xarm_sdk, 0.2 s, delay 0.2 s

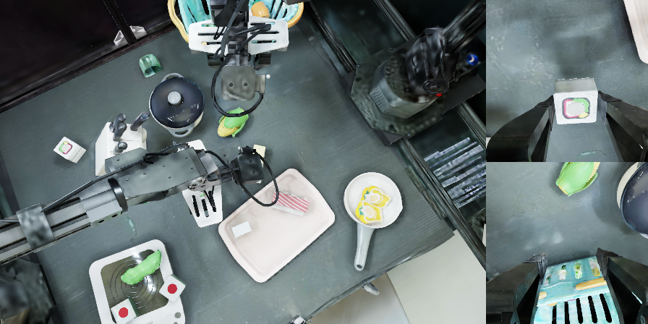R 160 -154 173, 0 0 -100, 47 88 0, 44. L 13 21 52, 0 3 -100, -97 23 1, 36. Camera -112 -10 700, 21 -11 -97, -49 -87 0
right.set_servo_cartesian([159.6, -154.5, 173.2, -179.9, 0.2, 151.8])
right.set_gripper_position(622)
left.set_servo_cartesian([13.3, 21.5, 51.8, 179.7, 1.5, -103.1])
left.set_gripper_position(513)

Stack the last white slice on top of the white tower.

right.set_servo_cartesian([159.6, -154.6, 173.1, -179.9, 0.2, 151.8])
right.set_gripper_position(624)
left.set_servo_cartesian([9.2, 79.9, 91.9, 180.0, 0.4, -103.1])
left.set_gripper_position(0)
